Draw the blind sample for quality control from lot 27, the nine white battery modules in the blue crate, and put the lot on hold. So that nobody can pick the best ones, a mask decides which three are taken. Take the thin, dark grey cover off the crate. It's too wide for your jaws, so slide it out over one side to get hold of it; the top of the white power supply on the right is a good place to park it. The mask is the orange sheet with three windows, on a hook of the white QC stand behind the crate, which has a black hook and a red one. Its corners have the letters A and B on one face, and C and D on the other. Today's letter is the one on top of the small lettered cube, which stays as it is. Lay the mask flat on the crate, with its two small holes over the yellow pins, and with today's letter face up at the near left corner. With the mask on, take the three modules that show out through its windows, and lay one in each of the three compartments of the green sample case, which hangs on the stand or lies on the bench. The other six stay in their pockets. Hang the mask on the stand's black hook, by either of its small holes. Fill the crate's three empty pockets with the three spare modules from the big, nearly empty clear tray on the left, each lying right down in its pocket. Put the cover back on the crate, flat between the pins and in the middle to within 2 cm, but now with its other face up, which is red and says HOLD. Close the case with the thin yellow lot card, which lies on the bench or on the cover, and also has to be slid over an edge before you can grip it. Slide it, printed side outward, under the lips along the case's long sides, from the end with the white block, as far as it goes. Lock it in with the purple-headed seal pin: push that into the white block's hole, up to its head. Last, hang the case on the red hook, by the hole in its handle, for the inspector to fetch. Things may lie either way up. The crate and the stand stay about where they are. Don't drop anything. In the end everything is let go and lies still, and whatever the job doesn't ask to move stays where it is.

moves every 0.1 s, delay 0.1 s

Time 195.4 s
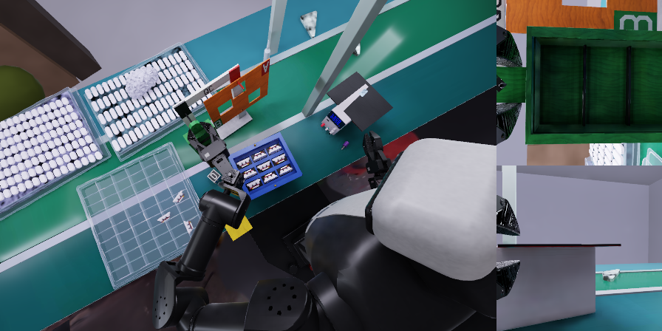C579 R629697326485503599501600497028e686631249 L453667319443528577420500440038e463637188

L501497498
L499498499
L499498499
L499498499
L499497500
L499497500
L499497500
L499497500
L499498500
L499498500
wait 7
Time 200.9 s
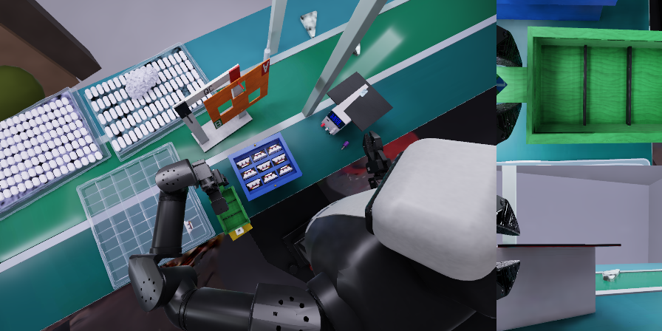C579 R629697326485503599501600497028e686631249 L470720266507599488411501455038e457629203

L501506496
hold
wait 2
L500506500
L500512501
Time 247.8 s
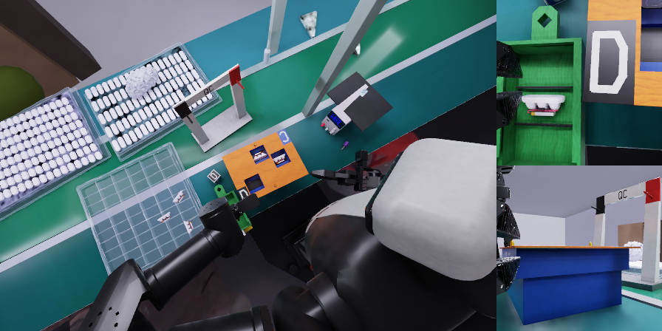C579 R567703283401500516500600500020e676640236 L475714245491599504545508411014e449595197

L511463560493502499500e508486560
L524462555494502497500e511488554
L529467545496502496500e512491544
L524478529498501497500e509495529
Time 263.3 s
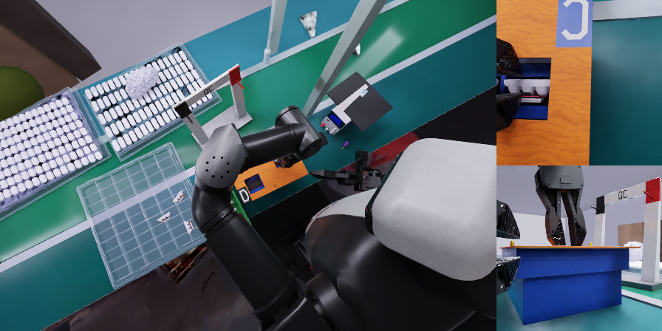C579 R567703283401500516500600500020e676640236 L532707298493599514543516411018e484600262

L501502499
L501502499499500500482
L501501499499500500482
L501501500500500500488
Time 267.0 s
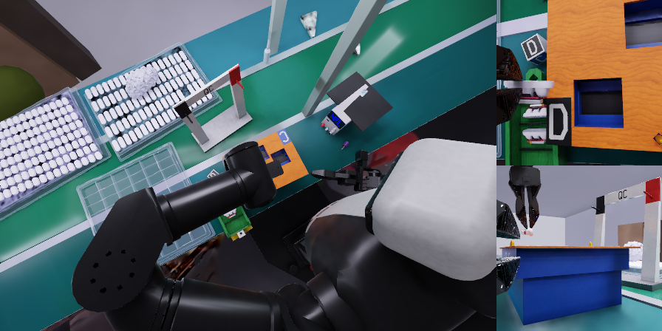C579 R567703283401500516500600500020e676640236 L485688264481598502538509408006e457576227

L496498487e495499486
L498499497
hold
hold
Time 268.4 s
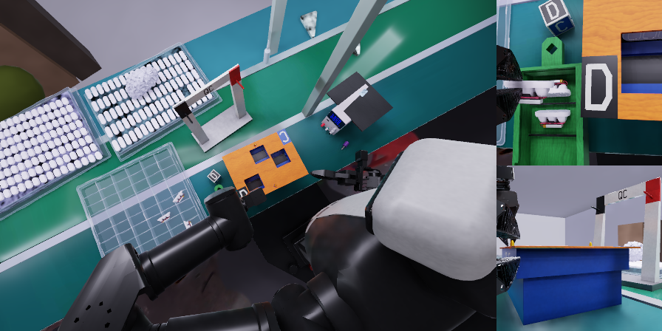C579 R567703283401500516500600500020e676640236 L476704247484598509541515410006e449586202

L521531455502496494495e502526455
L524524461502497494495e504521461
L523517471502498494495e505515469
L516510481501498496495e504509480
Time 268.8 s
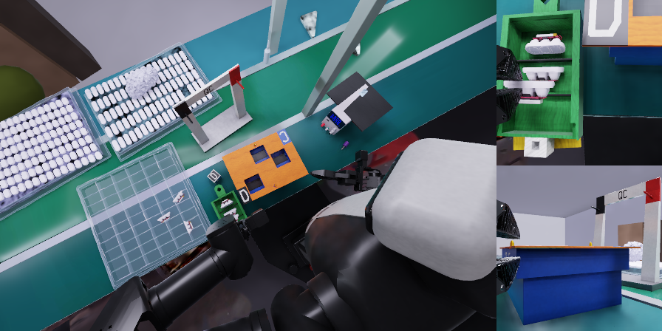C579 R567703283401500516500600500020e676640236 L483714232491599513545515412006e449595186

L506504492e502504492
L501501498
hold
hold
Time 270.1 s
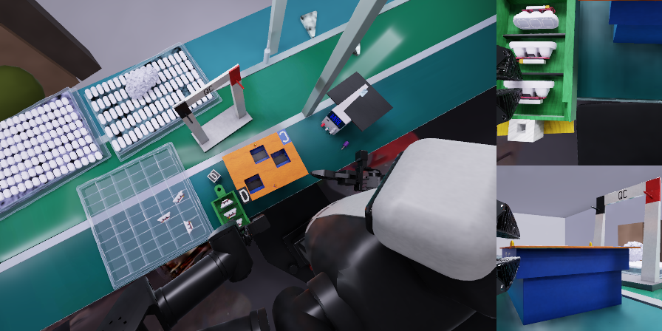C579 R567703283401500516500600500020e676640236 L486723229493599513547515413006e450600185

L499506500
L499504500
L500502500500500500514
L500501500500500500508
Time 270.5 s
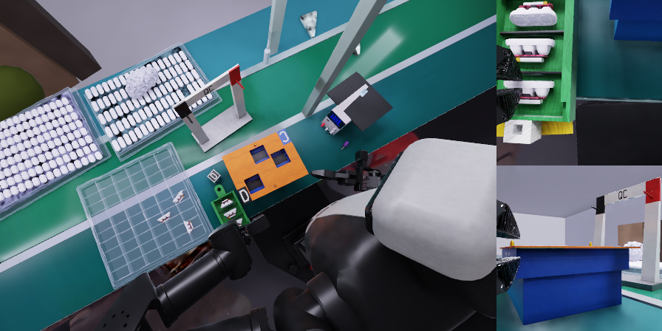C579 R567703283401500516500600500020e676640236 L486724229493599513547515413007e450601186

L500500500500500500506
hold
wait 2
L500494500
L499488500
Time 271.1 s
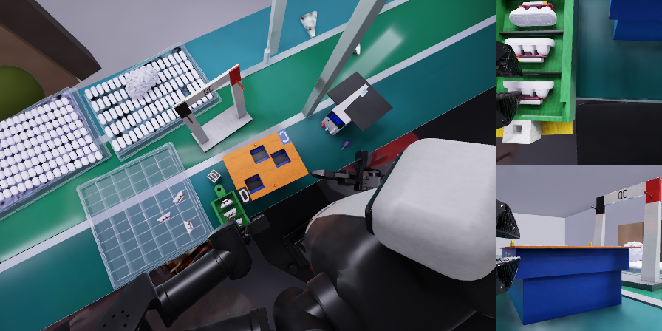C579 R567703283401500516500600500020e676640236 L486724229493599513547515413013e450601186

L500488500
L500488500
L500487500
L500488501
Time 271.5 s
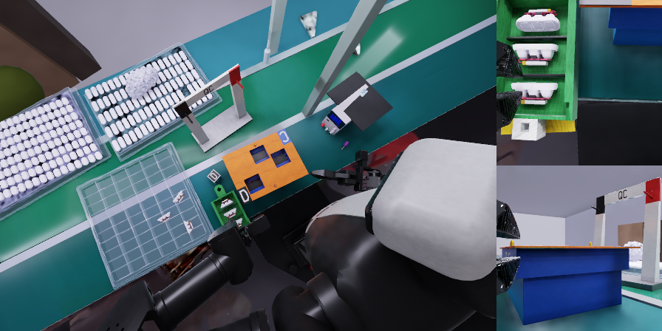C579 R567703283401500516500600500020e676640236 L486719229493599513547515413013e450599183

L500494500
L500498500
hold
hold
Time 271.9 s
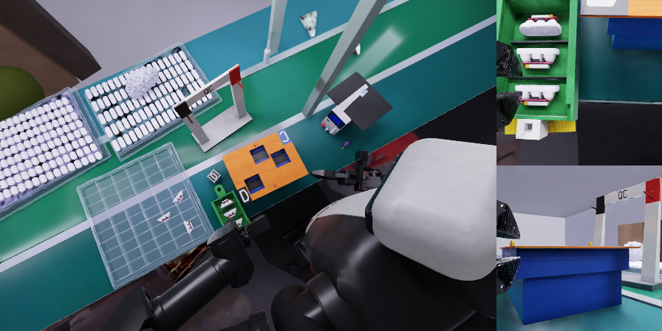C579 R567703283401500516500600500020e676640236 L486717229493599514547515413013e450597182

L498498502499501501500e499499505
L493494511497505502500e496496517
L490487525495510503500e494490533
L487480538494513505500e494487547
L493473547493515505500e497485557
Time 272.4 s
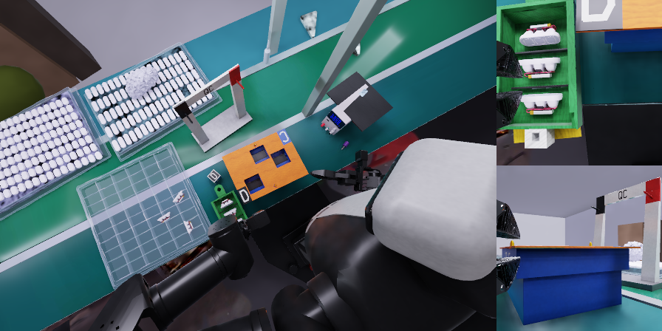C579 R567703283401500516500600500020e676640236 L483714234492599507539510408013e449595190

L503468552493515505500e502485561
L512466551494514504500e506487559
L520468546495513502500e509489552
L521473535497510502500e510491541
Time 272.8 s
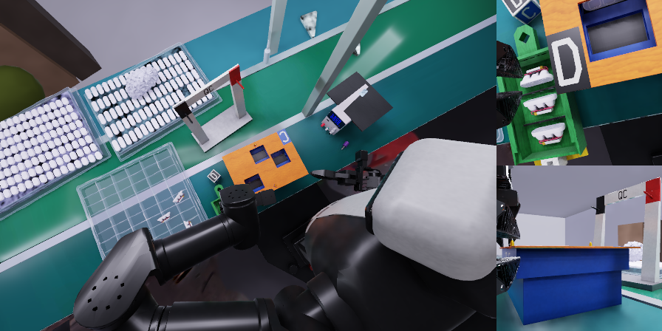C579 R567703283401500516500600500020e676640236 L485701251487599497520500402013e450590211

L516483522499506501500e508495527
L508493510e503498511
L502499503
hold
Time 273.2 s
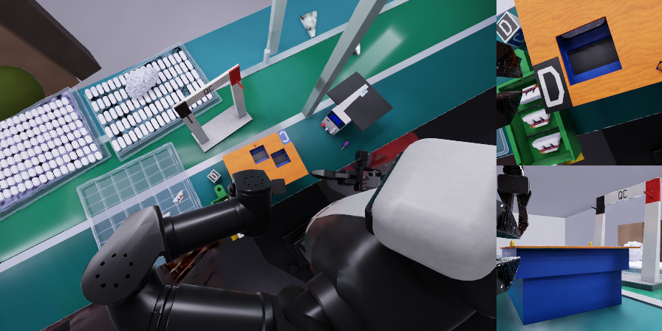C579 R567703283401500516500600500020e676640236 L490696258485599496513498401013e452587221

hold
hold
L499500505e501501503
L498501517501500502500e503505510
L499502532502500503500e506512520
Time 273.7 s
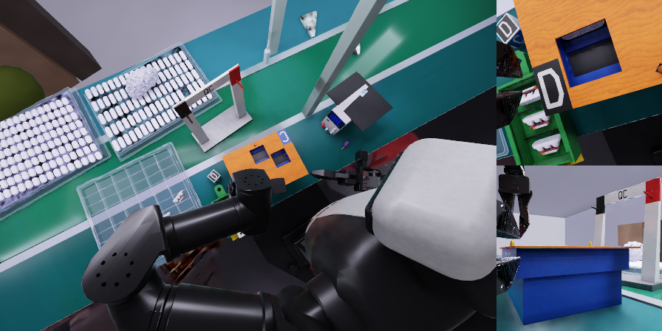C579 R567703283401500516500600500020e676640236 L490696260485599497513499401013e453588222

L503504546502500503500e510519528
L508505556503499502500e514526532
L517505562504497501500e519532535
L526505563504495499500e524538536
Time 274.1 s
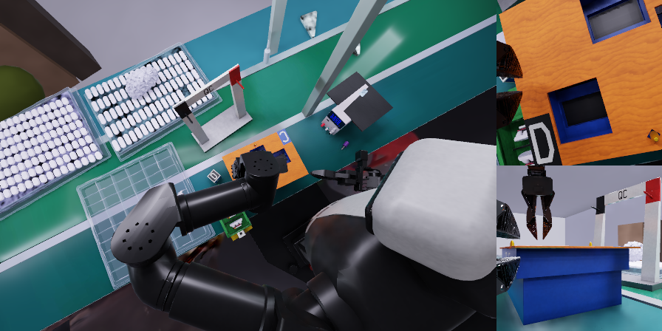C579 R567703283401500516500600500020e676640236 L491697279481598500514503401013e457596233

L536505560503493496500e529542535
L542506552502491494500e532544530
L546507544502489492500e535544526
L546508533500488490500e536542520
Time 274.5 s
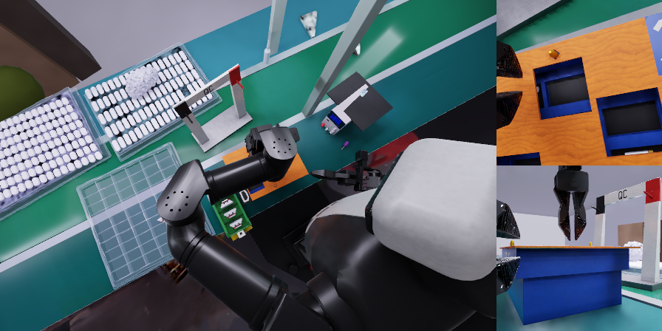C579 R567703283401500516500600500020e676640236 L504698302485599503525507403013e468612246

L543507524499488490500e534537514
L537507516498489491500e530531510
L530506509498491492500e524523506
L518504504498494495500e515514503
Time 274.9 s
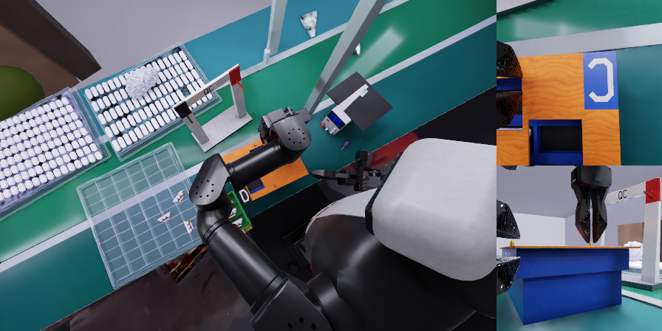C579 R567703283401500516500600500020e676640236 L520700311497600501540502408013e480625251

L507502501499498498500e506506501
L502501500
hold
hold
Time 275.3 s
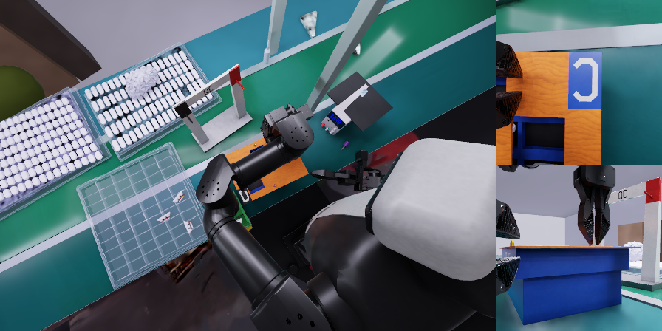C579 R567703283401500516500600500020e676640236 L523701312500600499543499410013e484629252

hold
L500500501500500500540
L500500501500500500540
L500500500500500500540
L500500500500500500540
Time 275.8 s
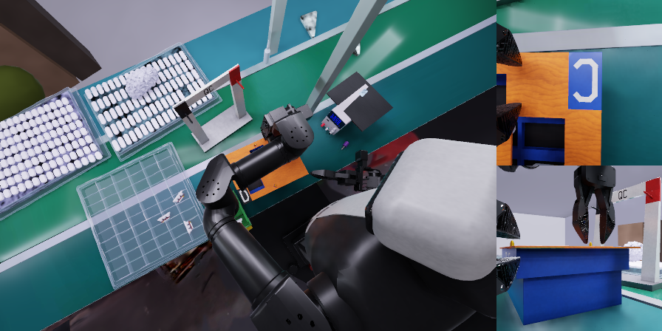C579 R567703283401500516500600500020e676640236 L523701312500600499543499410046e484629252

L500500500500500500537
L500500500500500500526
L500500500500500500513
hold
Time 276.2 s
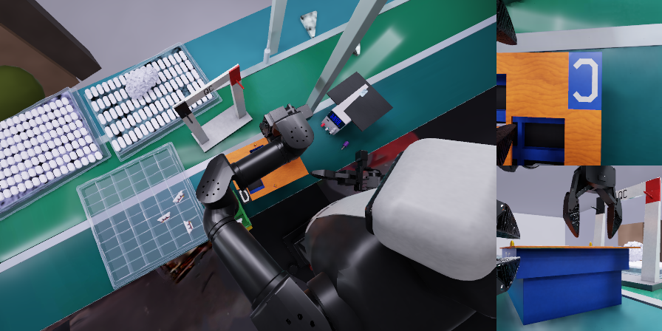C579 R567703283401500516500600500020e676640236 L523701312500600499543499410087e484629252

hold
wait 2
L501506500
L501512500
L501511499
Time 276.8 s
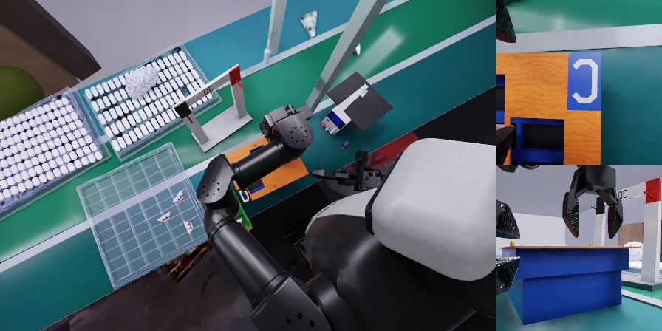C579 R567703283401500516500600500020e676640236 L523702312500600499543500410089e484629252

L500509500
L500508501
L500509500
L501508500
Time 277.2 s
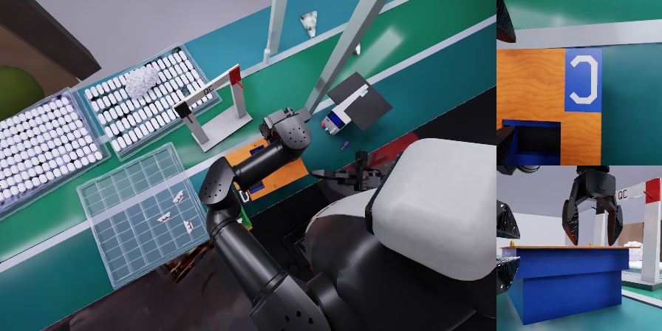C579 R567703283401500516500600500020e676640236 L523706312500600499543499410089e485632251

L501506500
L500504501
L500502501500500500460
L500500501500500500460
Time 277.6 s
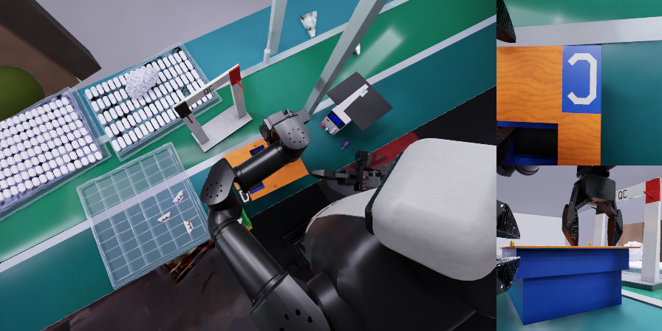C579 R567703283401500516500600500020e676640236 L523708312500600499543499410087e486633250

L500500500500500500460
L500500500500500500460
L500500500500500500460
L500500500500500500460
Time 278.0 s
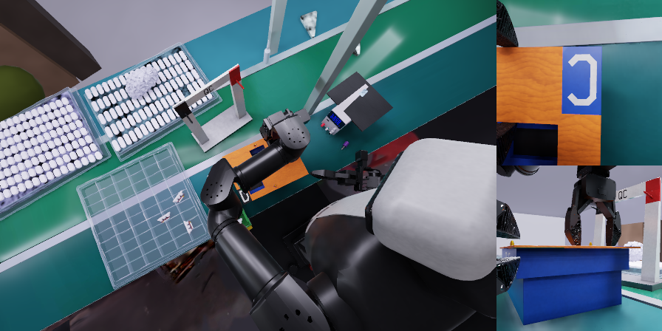C579 R567703283401500516500600500020e676640236 L523708312500600499543499410078e486633250

L500494500
L500488500
L500484501
L500485500
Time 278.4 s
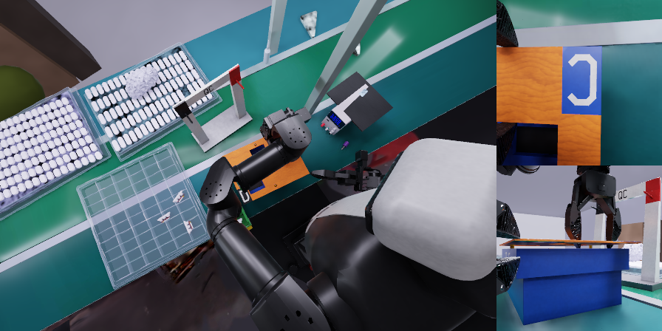C579 R567703283401500516500600500020e676640236 L523706312500600499543499410078e485632251

L499485500
L499485500
L498491500
L499497500
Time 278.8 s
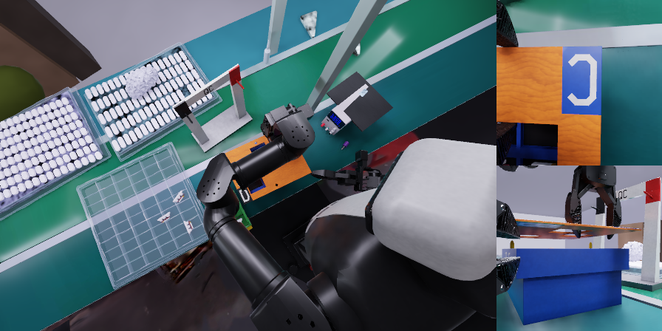C579 R567703283401500516500600500020e676640236 L523700312500600499543499410078e484628252

hold
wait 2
L500498500501501499490e497502496
L500493502505502496490e491509487
L499486505511502493490e484517475
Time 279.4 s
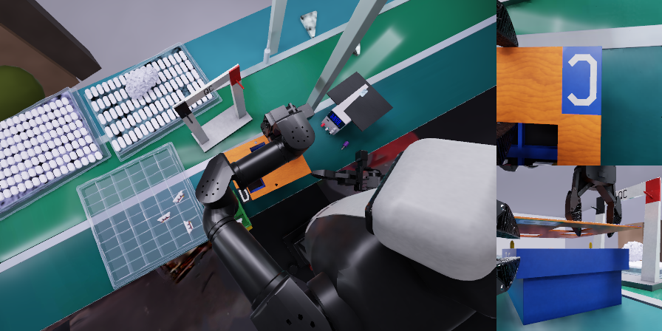C579 R567703283401500516500600500020e676640236 L523699313501600501542501409078e482629251

L492476507516502492490e479523462
L480464508521501493490e477526452
L464454503524498497490e476524443
L448446496526496502490e477520438
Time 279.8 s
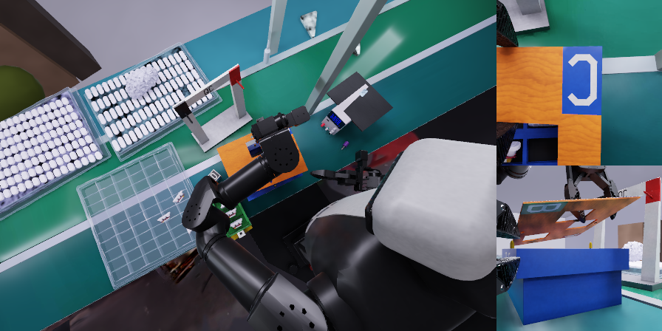C579 R567703283401500516500600500020e676640236 L517687317509596527540521411078e475637236

L440440488525495507490e480514436
L437438481523494511490e483507440
L446442477519495513490e487501448
L458453478514496512490e490498460
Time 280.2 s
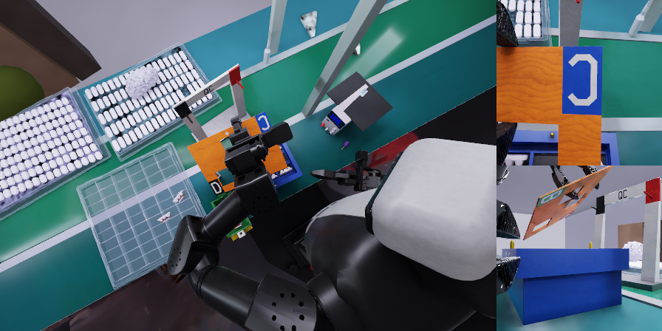C579 R567703283401500516500600500020e676640236 L494663312495582558541554426078e467642213

L476471484508497508490e495498476
L490488493504498504490e498499490
L498497498
hold
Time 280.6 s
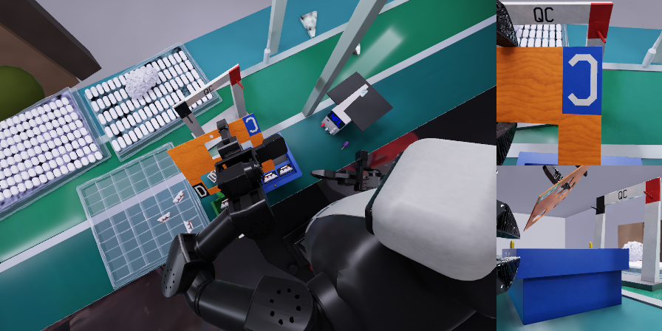C579 R567703283401500516500600500020e676640236 L485653307485574565537565434078e465641204

hold
hold
L498500502e500500499
L495501507502499501490e502503500
L489503514505497502490e505507500
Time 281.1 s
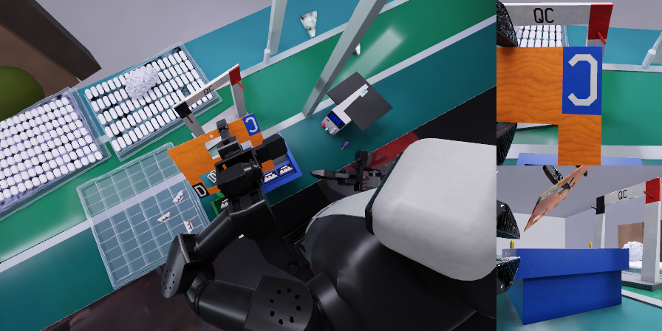C579 R567703283401500516500600500020e676640236 L485653308485574566537566435078e466642204

L485506520507495503490e509510501
L482509523509493504490e512513502
L479511525510492505490e514516501
L478514524510492506490e517517501
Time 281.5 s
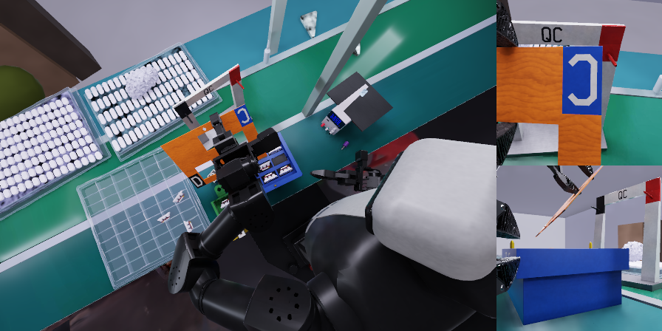C579 R567703283401500516500600500020e676640236 L478654316475564573538576447078e469646204

L477515523511492508490e519518500
L478516520511491509490e521518499
L480518516510491510490e522519500
L483518513510492510490e523518498
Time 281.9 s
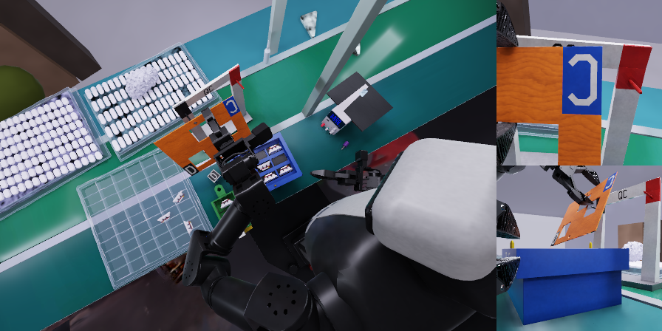C579 R567703283401500516500600500020e676640236 L467658325458546578533588466078e476652203

L487517509509493511490e523517496
L491516505508494511490e523515496
L496515502507496510490e521513495
L499514500506496510490e520512495
